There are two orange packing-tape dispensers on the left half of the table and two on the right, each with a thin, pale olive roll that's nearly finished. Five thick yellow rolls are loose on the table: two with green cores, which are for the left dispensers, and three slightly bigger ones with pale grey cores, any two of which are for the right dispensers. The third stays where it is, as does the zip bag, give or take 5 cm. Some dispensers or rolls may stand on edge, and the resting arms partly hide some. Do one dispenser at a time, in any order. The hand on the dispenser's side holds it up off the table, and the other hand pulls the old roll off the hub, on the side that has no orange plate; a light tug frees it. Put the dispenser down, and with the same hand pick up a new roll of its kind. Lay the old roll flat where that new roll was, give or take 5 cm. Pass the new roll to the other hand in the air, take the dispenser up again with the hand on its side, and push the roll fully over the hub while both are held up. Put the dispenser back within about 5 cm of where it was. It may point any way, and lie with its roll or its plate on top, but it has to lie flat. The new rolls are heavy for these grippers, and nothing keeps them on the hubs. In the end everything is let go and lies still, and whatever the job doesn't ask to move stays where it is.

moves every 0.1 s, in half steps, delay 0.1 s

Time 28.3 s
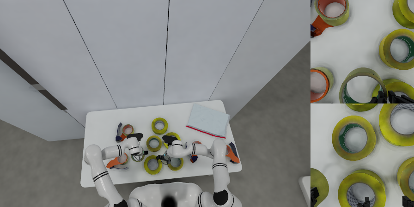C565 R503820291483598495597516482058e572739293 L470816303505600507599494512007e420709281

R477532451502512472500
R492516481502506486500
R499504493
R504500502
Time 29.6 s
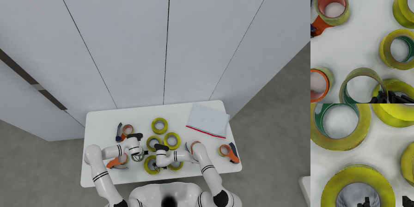C565 R500840286498600496597500475058e553744289 L470816303505600507599494512007e420709281

R500506500
R498500499500500500460
R498500499500500500460
R499500497500500500460
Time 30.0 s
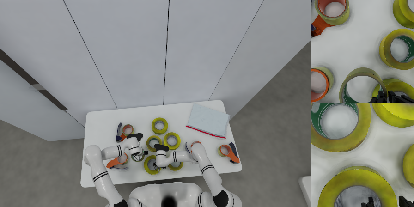C565 R500841286499600496597500474037e552744289 L470816303506600507599494512007e419710281

R500500500500502500472
R500500500500500500472
R500500500500500500472
R500472500
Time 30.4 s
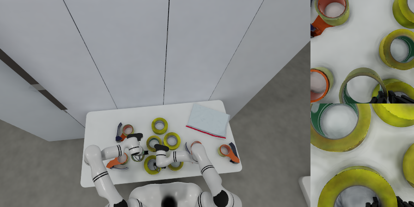C565 R500841286499600496597500474029e552743289 L470816303505600507599494512007e419711281

R500442500
R507430514502500510490
R521432525505500518490
R549448545509500528490
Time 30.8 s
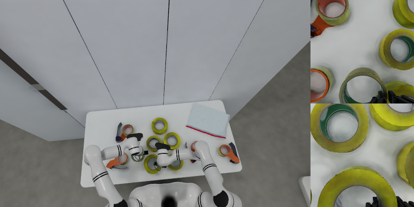C565 R501831287495600497597504474029e559740292 L470816303505600507599494512007e419711281

R562460556510498540490
R579474571512498536490 L525512494497480501494
R581480582512498535490 L553524487494460504494
R580490593514498527490 L581536479488444506494
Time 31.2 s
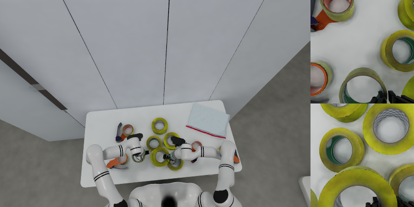C565 R514824299470595503593530480029e590737290 L473817302504600506597495525007e423713283

R581498600516498518490 L593546477487428505494
R567498596517496515490 L586548477488432503494e592562517
R560494593520498514490 L573544477488438503494
R529476556521498517490 L544544486492462503494
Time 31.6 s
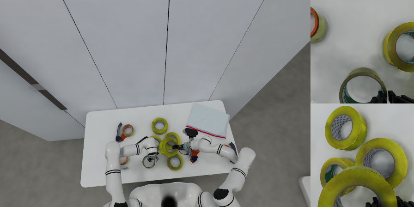C565 R529824318457590512589544491029e608733280 L489826298500600498572502569007e440723288

R505460527521500517490 L526544492496484500494
R489454499525498518490 L507544499497492501494
R492454489527498517490 L501544498
R532482484528500515490 L498526499
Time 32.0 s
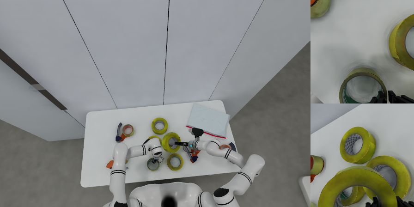C565 R532817322448581526584554500029e617733270 L494835296500600494563504578007e447730287

R567504494530502516490 L498508499
R580520498522506510490e536484429 L499500502502500501520
R570518507514510507490 L499500502502500501520
R536508508506508505490 L500500500500500500514
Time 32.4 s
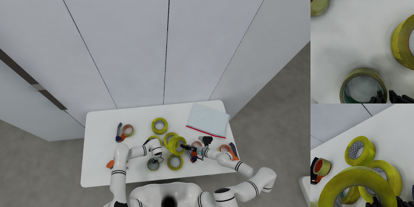C565 R543818320441570539579560513029e625732255 L494837296500600495562505578017e448732287

R510500507500506504490
R497492507
R500494504
R498496504
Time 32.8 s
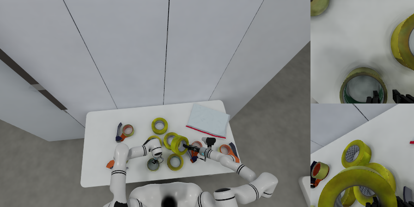C565 R546819320440569542579561512029e625734250 L494837296500600494562505578025e448732287

R498496504
R498496504
R499496502
hold
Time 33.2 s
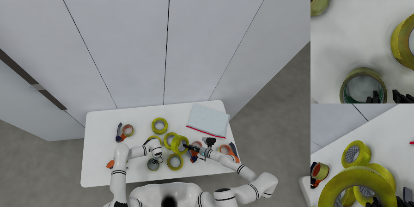C565 R546819321440568542578561512029e625734250 L494837296500600495562505578025e448732287

hold
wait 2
R518510509486500496490 L500468504503502499500
R534520516475502492490 L503436508504504497500
R528510520486502493490 L515434520518518486537
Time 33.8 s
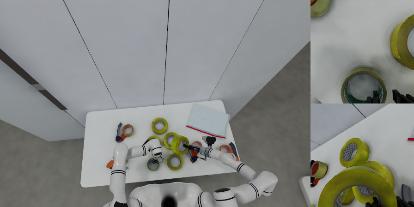C565 R548820321441572537579561507029e625734252 L494833296500600495563504578025e446729287

R511502510 L524446529531532477537
L530450530539542470523
L535450534545548466505
L536450531545550466500
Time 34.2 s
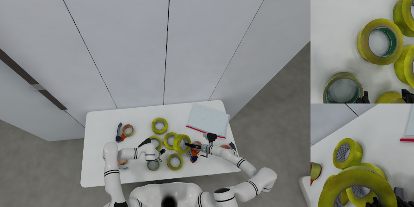C565 R550821323443574534580559505029e625732256 L501821304520596518578474557061e434723286

L536450531543548465500
L534450531543546465500e405532435
L531452532544546463500e415534431
L531452532542544462500
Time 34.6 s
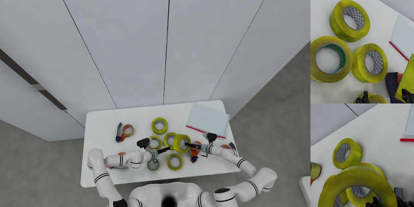C565 R550821323443575534580559505029e625732256 L511809311554577534580440509061e417726277

L527456537543544465500
L531470537535536472500
L537486535527526480500
L552508525516516490500
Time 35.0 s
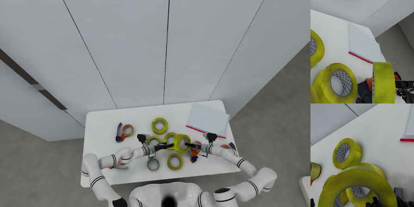C565 R550821323443575534580559505029e625732256 L518801319579552532561427468061e412729272

L558526518504504497500
L554526512
L546522511
L525512508
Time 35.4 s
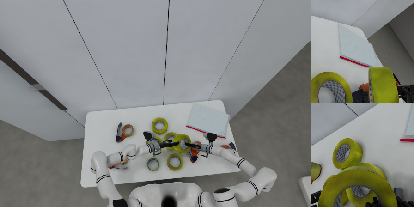C565 R550821323443575534580559505029e625732256 L528805323582548531557427463061e420735276

L511502501
L502500501500500500460
L503500499500500500460
L503500499500500500460
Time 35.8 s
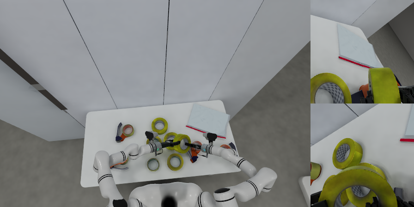C565 R550821323443575534580559505029e625732256 L530806323582548531557427463047e422736277

L500500500500500500460
L500500500500500500460
L500500500500500500460
hold
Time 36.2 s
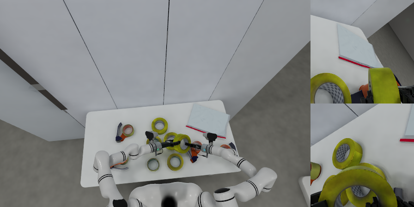C565 R550821323443575534580559505029e625732256 L530806323582548531557427463047e422736277

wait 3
R498500499500500500529
R498500499500500500529
R501502498500498500524
R504504497498500499506 L505494498
R504504497 L505494498
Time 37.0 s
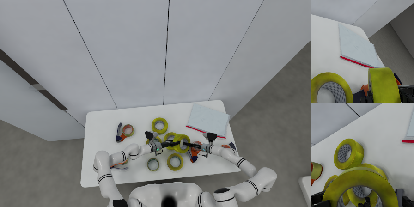C565 R550820323443574535580560505057e625732256 L530807323581549531558427463047e422736277

R500502496 L503496499
L503496499
R519476487
R540450477
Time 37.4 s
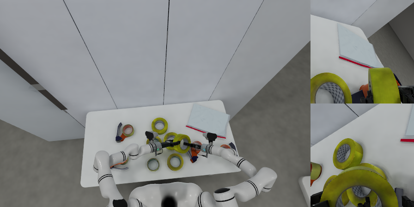C565 R551820322443574534580560505057e625731254 L530806323582548531557427463047e422736277

R552452456509484500506
R552462436516468503506
R556508418528460487500 L492486507492496483490
R557546416546456469500 L484474515484492464490
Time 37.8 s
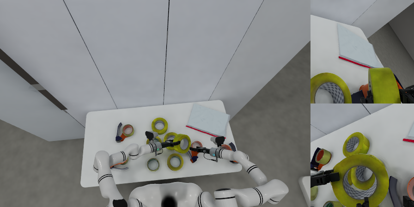C565 R561812312438572531579556527061e628728240 L530805323583546531555425464047e422736276

R546566407550456460500 L459462521459478456490
R544568417552458456500 L446450516438470453490
R532554433541470464500 L450450516450476461490
R523542451530482474500 L458464513465484472490
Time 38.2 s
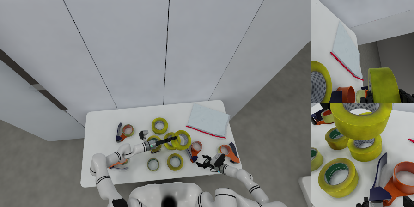C565 R571825294449576540573512568061e625732219 L524795326590528533530405499047e418737273

R511520476514492489500 L477484507482492487490
R503506495 L489496504e492506489
R502498505 L496502500e495508491
hold
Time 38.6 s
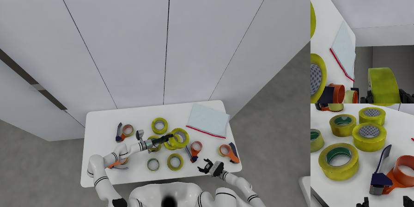C565 R574829290453576544569500573061e621734211 L520792327591524534522403511047e415737271

hold
hold
hold
hold
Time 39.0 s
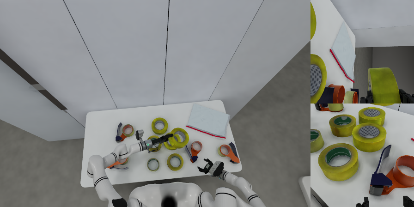C565 R574829290453576545569500572061e621734211 L519792328591524534521403511047e415737271

R483514516
R467530533501500498500
R461534535
R465534528
R474532523 Le496512489
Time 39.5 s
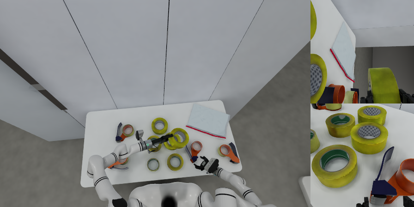C565 R568834296454576545569500572061e621739217 L519792327591524534521403512047e415737271

R478530518 Le497514488
R489518510 L498502504
R496506503
R500502500500500500460
